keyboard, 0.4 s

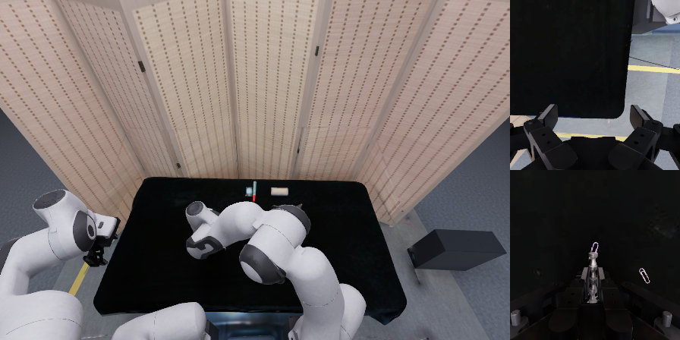R -237 1088 462, 0 100 3, 100 0 -8, 10. L -528 802 305, -2 100 -2, 3 -2 -100, 85. Camera 1140, 0 76 65, 100 0 0

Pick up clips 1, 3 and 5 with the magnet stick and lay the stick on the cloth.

R> d5 f27 s8 x10
